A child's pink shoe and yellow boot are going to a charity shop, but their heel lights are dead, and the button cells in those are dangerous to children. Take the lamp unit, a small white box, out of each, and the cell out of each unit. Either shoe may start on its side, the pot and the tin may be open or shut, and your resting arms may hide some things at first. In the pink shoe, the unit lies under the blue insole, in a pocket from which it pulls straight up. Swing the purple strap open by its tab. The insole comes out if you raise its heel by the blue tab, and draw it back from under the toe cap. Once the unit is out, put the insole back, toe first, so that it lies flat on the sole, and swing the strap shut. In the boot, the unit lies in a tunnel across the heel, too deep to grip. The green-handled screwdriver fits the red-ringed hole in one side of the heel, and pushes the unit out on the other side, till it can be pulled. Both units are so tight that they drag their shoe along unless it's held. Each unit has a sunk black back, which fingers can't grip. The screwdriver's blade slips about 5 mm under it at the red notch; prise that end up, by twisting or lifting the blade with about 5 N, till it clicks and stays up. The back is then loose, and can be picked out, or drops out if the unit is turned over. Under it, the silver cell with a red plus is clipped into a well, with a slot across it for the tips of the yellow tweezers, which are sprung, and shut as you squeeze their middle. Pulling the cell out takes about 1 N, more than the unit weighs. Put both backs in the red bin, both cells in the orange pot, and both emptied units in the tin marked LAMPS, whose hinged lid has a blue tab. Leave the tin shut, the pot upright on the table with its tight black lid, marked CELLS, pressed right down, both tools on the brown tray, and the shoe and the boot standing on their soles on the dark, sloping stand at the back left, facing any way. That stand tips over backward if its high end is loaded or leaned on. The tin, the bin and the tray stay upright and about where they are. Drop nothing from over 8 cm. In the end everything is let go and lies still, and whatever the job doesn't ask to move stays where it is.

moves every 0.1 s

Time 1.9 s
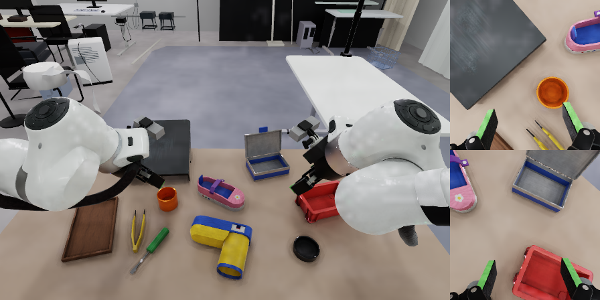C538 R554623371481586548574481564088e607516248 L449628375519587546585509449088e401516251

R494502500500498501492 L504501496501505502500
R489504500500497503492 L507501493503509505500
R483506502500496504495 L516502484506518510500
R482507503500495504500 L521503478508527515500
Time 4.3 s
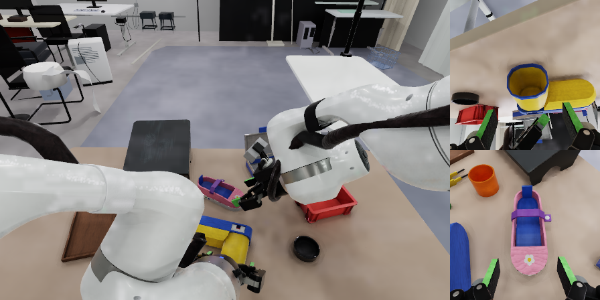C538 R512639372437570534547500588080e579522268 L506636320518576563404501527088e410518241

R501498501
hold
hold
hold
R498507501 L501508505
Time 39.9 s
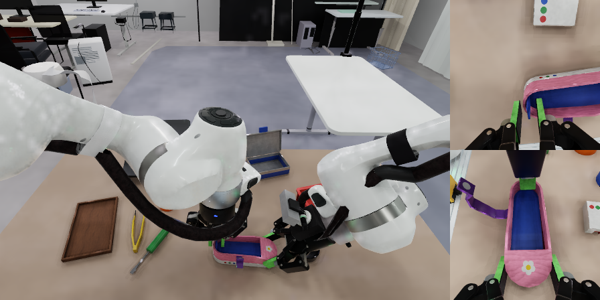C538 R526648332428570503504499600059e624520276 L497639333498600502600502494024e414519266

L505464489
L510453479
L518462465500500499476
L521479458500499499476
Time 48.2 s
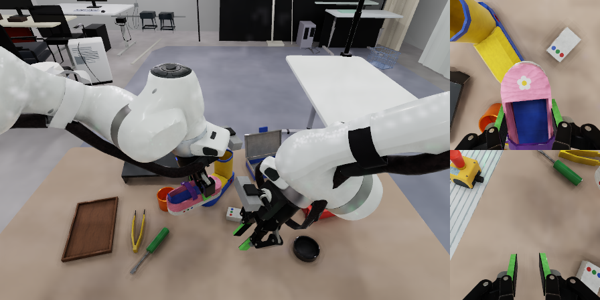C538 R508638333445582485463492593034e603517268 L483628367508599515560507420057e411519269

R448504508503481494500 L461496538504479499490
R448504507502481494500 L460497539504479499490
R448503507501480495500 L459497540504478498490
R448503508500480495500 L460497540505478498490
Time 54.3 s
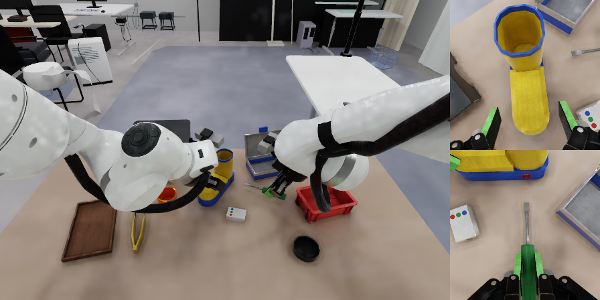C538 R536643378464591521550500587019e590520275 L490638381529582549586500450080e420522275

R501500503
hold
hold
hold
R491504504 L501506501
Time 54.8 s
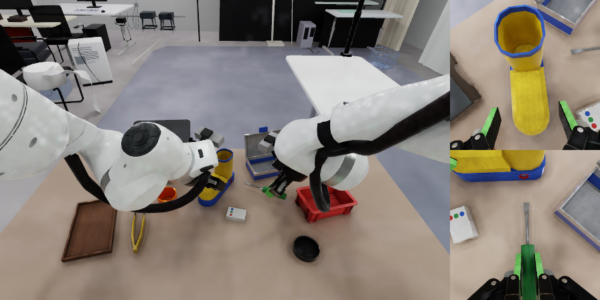C538 R536644378464591521550500586019e588520275 L490638381529582549586500450080e421522276

R482508508 L502512501
R477511512 L503519504
R479510512 L504521506
R490504508 L503515506
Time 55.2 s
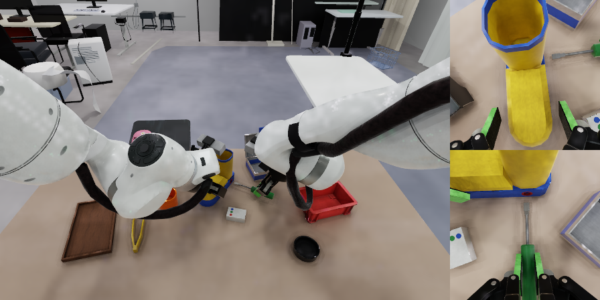C538 R527647382464591522551499586019e579524277 L491646382529582549586500450080e425525279

R498500503 L503509504
L501503501500501500460
L500501501500501500460
L500500501500500500460
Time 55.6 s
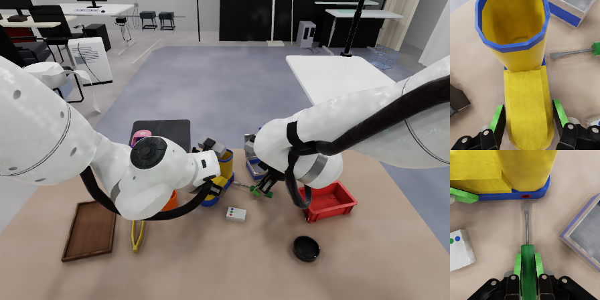C538 R527647383464591522551500586019e578524277 L491647383529582549586500449063e427526281

L501500500500500500460
L501500499500500500460
L500500500500500500460
L500500500500500500460
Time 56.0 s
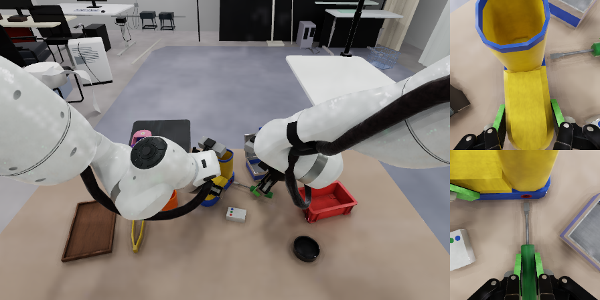C538 R527647383464591521550500586019e578524277 L492647383529582549586500449060e427526281

R498501501500501500490
R495501503499502500490
R493501504
R492501505
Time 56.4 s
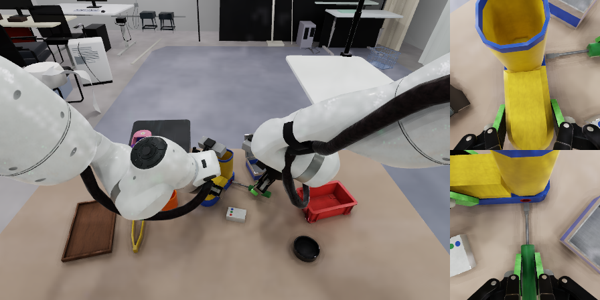C538 R526647383464591521552501586019e577525278 L492647383529582549586500449060e427526281

R494501504
R495501504501500501490
R497502502
R499501502
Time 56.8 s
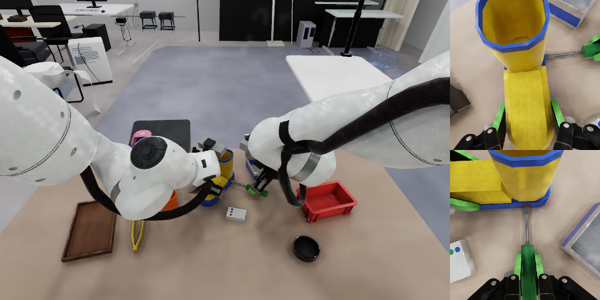C538 R524648384463590522552501586019e575526278 L492647383529582549586500449060e427526281

hold
hold
R495501503
R491502506501500501490
R486502508501501502490
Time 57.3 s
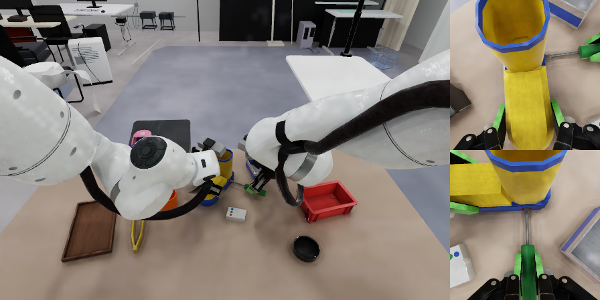C538 R522648386463590522552500585019e574527279 L491647383529582549586500449060e427526281

R485502509502500502490
R485501509502500502490
R486502509
R485502508501500502490
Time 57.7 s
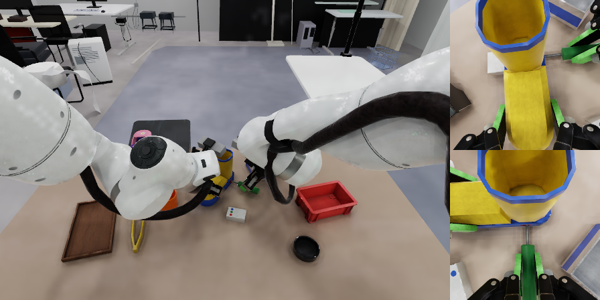C538 R517649389461589524552500585019e570529281 L491647383529582549586500449060e427526281

R484501508501500503490
R486501507
R488501507501500502490
R493501504
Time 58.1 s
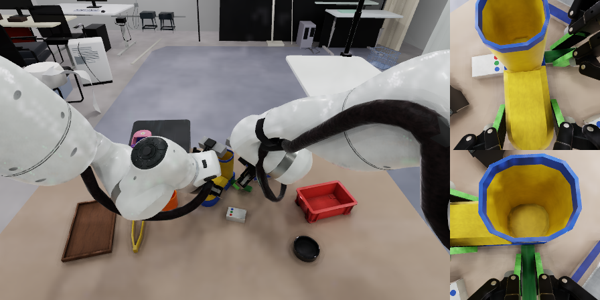C538 R512649392458587525552500585019e567531282 L492647383529582549586500449060e427526281

R498501502
R506499497500500499490
R512499492
R518498488499500498490
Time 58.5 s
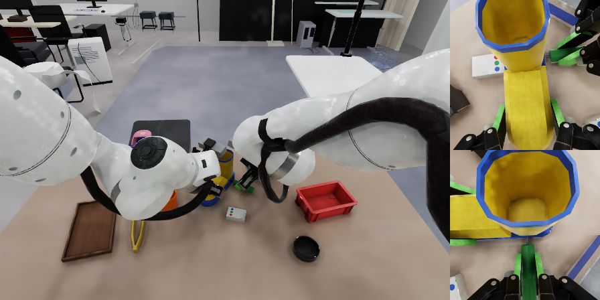C538 R515649390459588525552500585019e569531282 L492647383529582549586500449060e427526281

R518497488
R510498494
R503500498
hold
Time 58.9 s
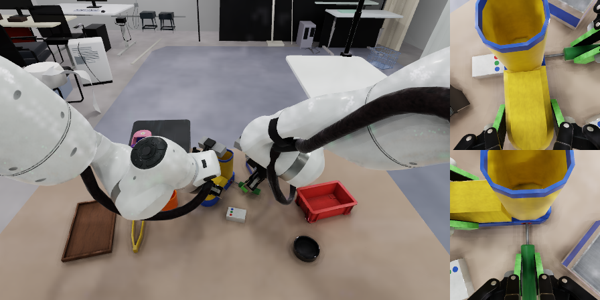C538 R518648388460588524552500585019e572528280 L492647383529582549586500449060e427526281

hold
hold
hold
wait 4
R503500497499500499490
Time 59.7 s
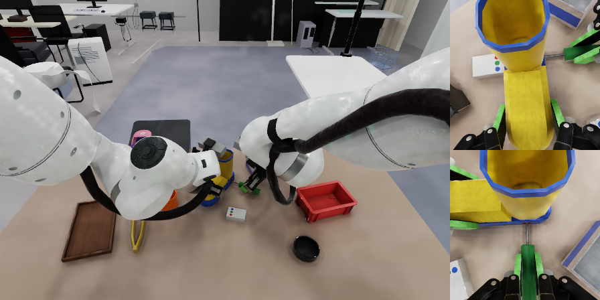C538 R519649388460588524552500585019e572528280 L492647383529582549586500449060e427526281

R506499495499500498490
R508497493499499498490
R509496493499500498490
R510497494
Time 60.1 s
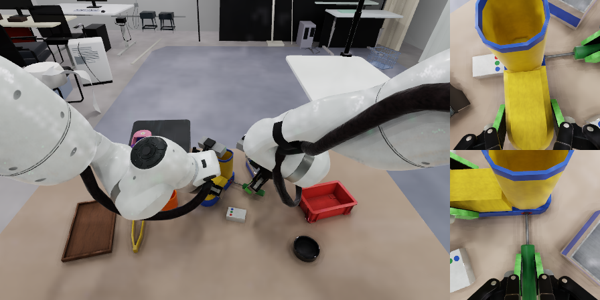C538 R522648385463590523552500585019e574527279 L492647383529582549586500449060e427526281

R508498495499500498490
R504499497
hold
hold
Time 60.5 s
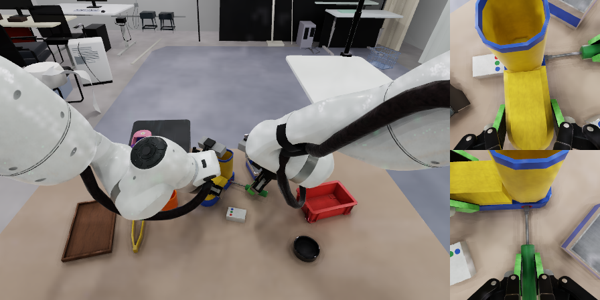C538 R524648384465591522552499585019e575526278 L492647383529582549586500449060e427526281

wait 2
R508499496
R516499491499500500490
R519494479499497499490
R515489470500494498490
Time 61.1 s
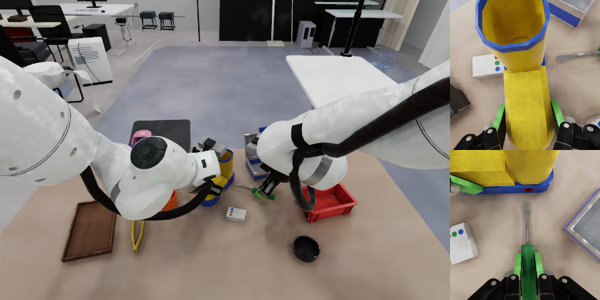C538 R529647381465591521550500586019e580523277 L492647383529582549586500449060e427526281

R511485452500491498490 L503495498
R512485440500489498490 L505490497
R513487433500488498490 L500474500501497501490
R514490434500488498490 L492462506501494501490
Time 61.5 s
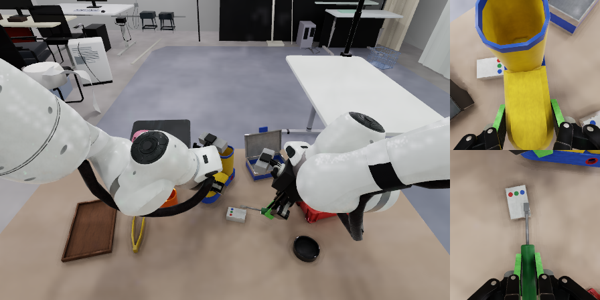C538 R533641353464592513534500594019e612517268 L492641383528582551587501451060e425524277

R514494435500488498490 L482456513502490501490
R507497464500493499490 L484473511502493501490
R508497464500493499490 L479473514503491501490
R509498453500490499490 L472479519505484499490
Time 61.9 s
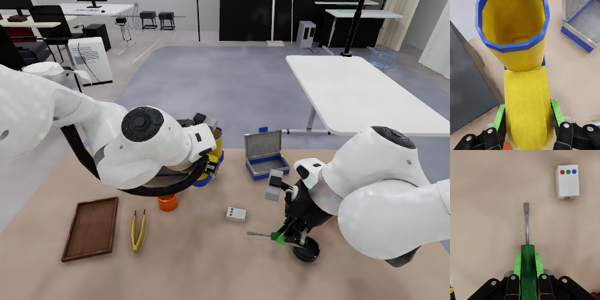C538 R537640333464593507520500598019e628519258 L483628389520580557594502465060e417521273

R512495435500488500490 L459477529508480500490
R511495457501492501490 L456491532510479499490
R507497476500496499490 L461500529510480498490
R501499493 L467505527510483498490
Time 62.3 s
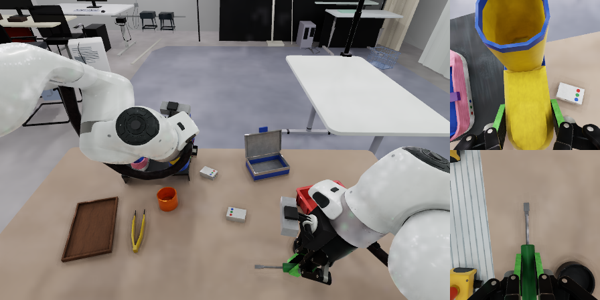C538 R540639317463593503509500600019e641523247 L466625400504573568600502492060e415520274

R500499498 L469507525509485498490
R501499502 L482511516506491499490
L493514509503497499490
L501511503
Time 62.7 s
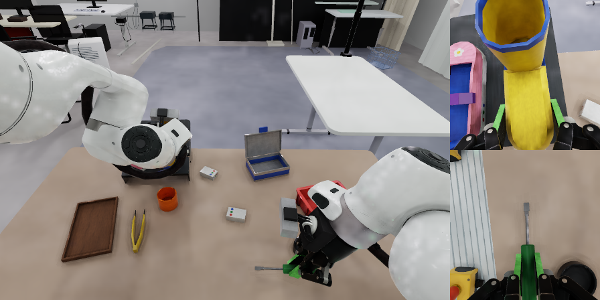C538 R540639316464593503509501600019e641523247 L457631406495567574600500507060e426524276

L500506503
L502500502501500500519
L501500502501500500519
L501500502501500500519
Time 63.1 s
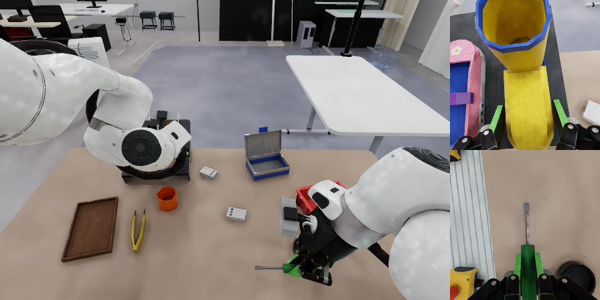C538 R540638317464593503509500600019e641523247 L457632407495566575600500507071e429525277

L501500501500500500512
hold
hold
hold
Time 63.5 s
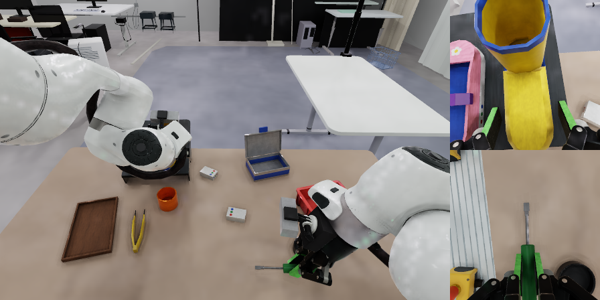C538 R540638317464593503509500600019e641523246 L457632407495566575600500507079e428525276

hold
L501494495
L501487490
L501479483500500502500
L501476480499501503500
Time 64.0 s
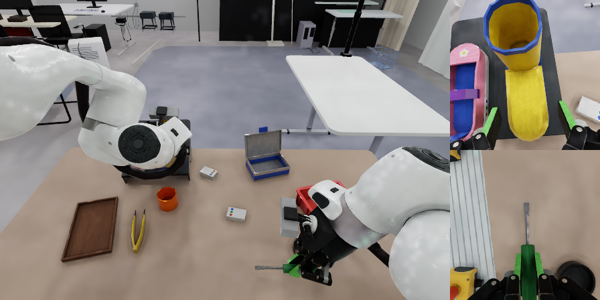C538 R540638317464593503509500600019e641523246 L459626402495566575600501506079e419521274

L506485487496506512471
L509495496494511520471
L516502502492513525474
L515500501493510519485
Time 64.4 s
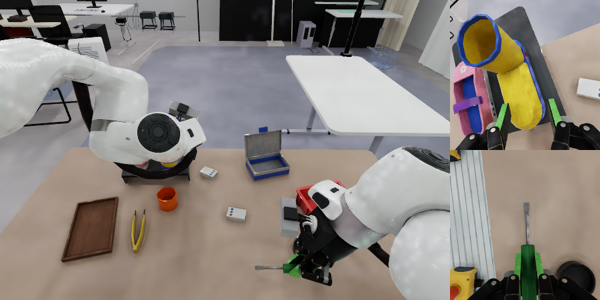C538 R540638317464593503509500600019e641523246 L462624400488569571596527490055e415520273

L512498502492511520500
L506499502493510516500
L512501502491511519500
L510501502493510516500
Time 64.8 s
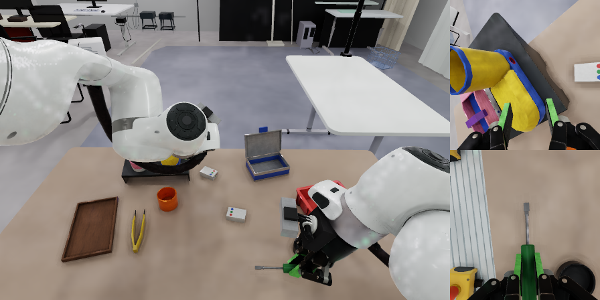C538 R540638317464593503509500600019e641523246 L467623401479573566580551468050e424522272

L514500502489513521500
L515499503485519527500
L514500502488512520500
L518501502487514521500
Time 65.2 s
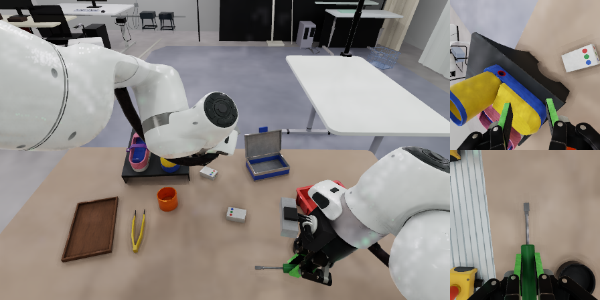C538 R540638317464593503509500600019e641523246 L473623402469575559550566444050e434526273

L517503502481522528500
L522502503477523530500
L524507504477522529500
L522512503476521528500
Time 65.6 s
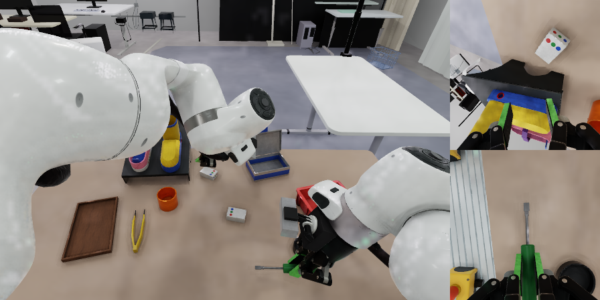C538 R540638317464593503509500600019e641523246 L482626402454575548496553415050e446535278

L520521504475521525500
L520528503475519523500
L518532503478517519500
L517532503480515517500
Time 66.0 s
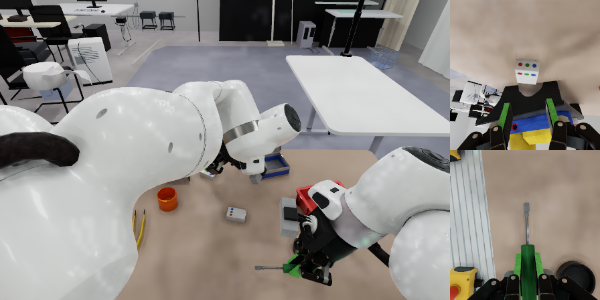C538 R540638317464593503509500600019e641523246 L489639403442572538458513410050e458550287

L512522501486510511500
L507512501491505506500
L503503500496502502500
hold
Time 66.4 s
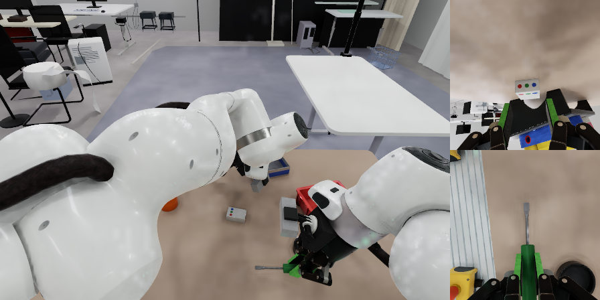C538 R540638317464593503509500600019e641523246 L492643404438571535451500413050e461557291

hold
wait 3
L498508501
L495516502
L494518504
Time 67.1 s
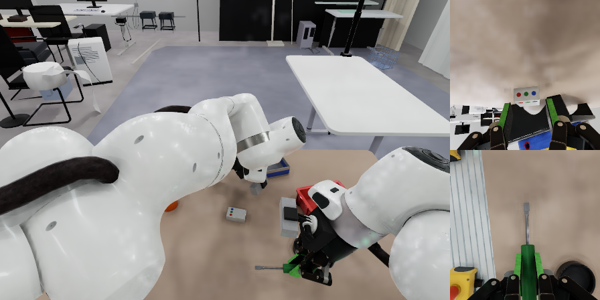C538 R540638317464593503509500600019e641523246 L490648404438570534451499413050e462559291

L495513504
L498505502500500500460
L499502500500500500460
L500501500500500500460
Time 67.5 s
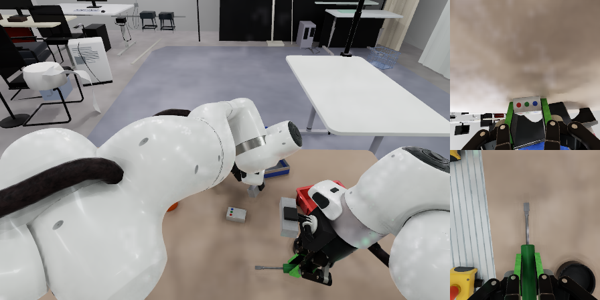C538 R540638317464593503509500600019e641523246 L489650405438570534451499413035e462560292

L500500500500500500464
L500492500500500500466
L500484500500500500466
L500480495499500493466
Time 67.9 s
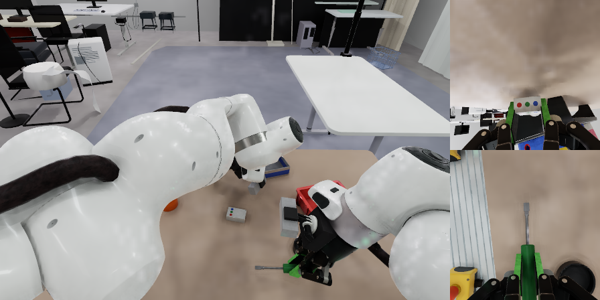C538 R540638317464593503509500600019e641523246 L490646405439572534452500413034e460557291

L499482490498499486490
L497486483496497477490
L497489481495496473490
L498494480495497472490
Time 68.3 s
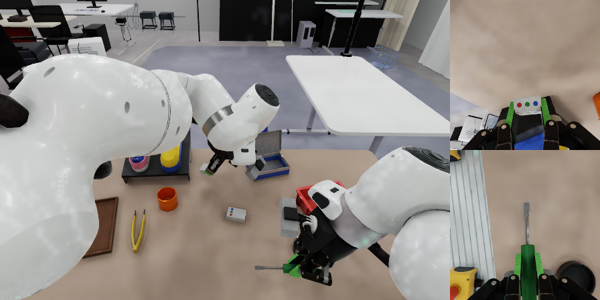C538 R540638317464593503509500600019e641523246 L490639398465590527458511410034e447540288

L498498479494497473490
L500501478493496472490
L500500479493496472490
L500501479493496472490
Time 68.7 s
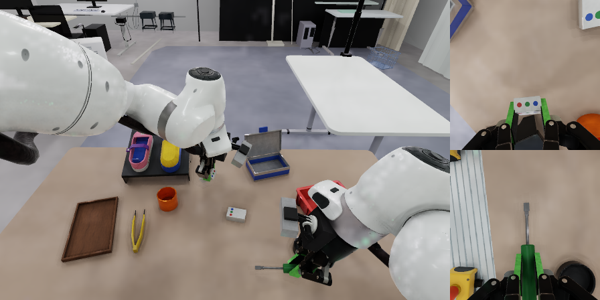C538 R540638317464593503509500600019e641523246 L489639390503599516471516406034e431529284

L501502478492495473490
L501502479491496473490
L501501480491496473490
L501502480490496472490
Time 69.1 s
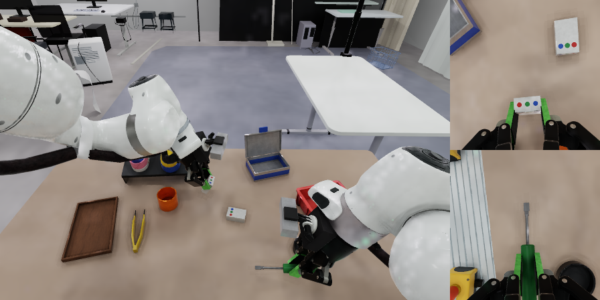C538 R540638317464593503509500600019e641523246 L489639381540591503484511402034e422525282

L501504480490496473490
L501505482491497476490
L500505485492498479490
L500507490495499487490
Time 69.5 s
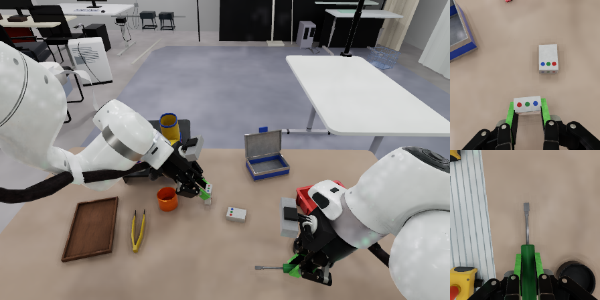C538 R540638317464593503509500600019e641524246 L489642374568573494490501400034e418524284

L500510496498499494490
L502508498
L501506499
L498503501
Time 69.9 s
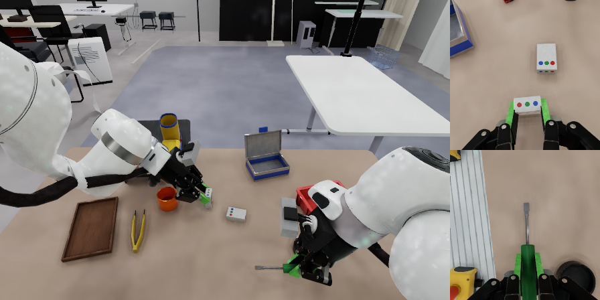C538 R540638317464593503509500600019e641524246 L490644373570571494491500400034e419525285

hold
L499502500500500500524
L499502500500500500524
L499502500500500500524
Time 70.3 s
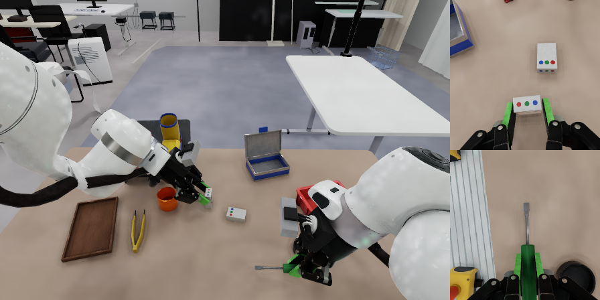C538 R540638317464593503509500600019e641524246 L489645373570571494491500400046e419526286

L500501500500500500517
L501499500500500500507
hold
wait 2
L498496500500500501500
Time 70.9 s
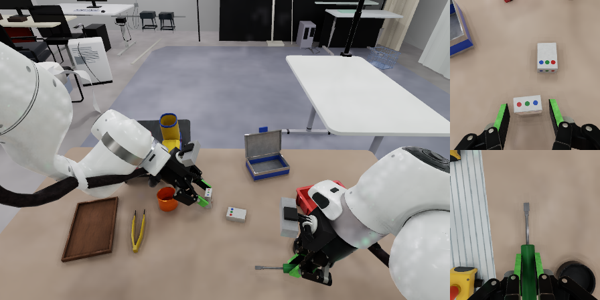C538 R540638317464593503509500600019e641524246 L490645373570571494491500400058e419525285

L497491500500500503500
L498489500501500512500
L500490500502500519500
L504490500502500525500
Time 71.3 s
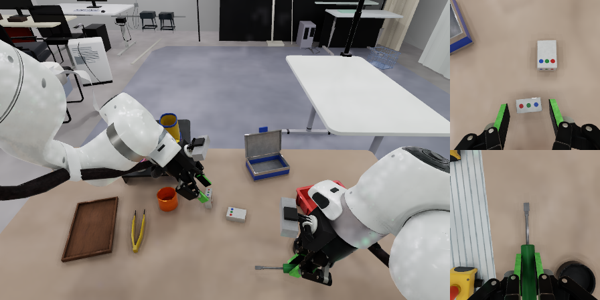C538 R540638317464593503509500600019e641524246 L490640373555583495491500400058e419524281

L501491500501500528500
L498493501502500530500
L500495501502500530500
L500499501502499530500
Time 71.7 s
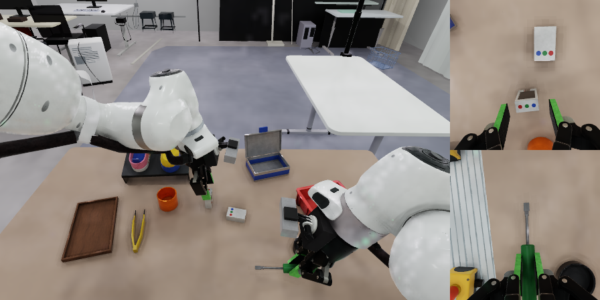C538 R540638317464593503509500600019e641524246 L490638373515599498490500400058e423524280

L500500503502499530500
L500499503503500530500
L500499503503500530500
L502499503502499530500
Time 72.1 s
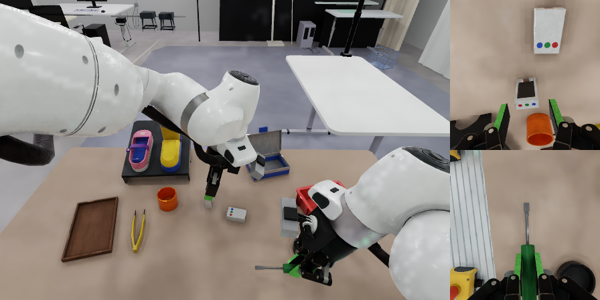C538 R540638317464593503509500600019e641524246 L491638372472596502490500400058e437532284

L502500503502499529500
L502500504503499529500
L502501503503500529500
L504503502502500528500
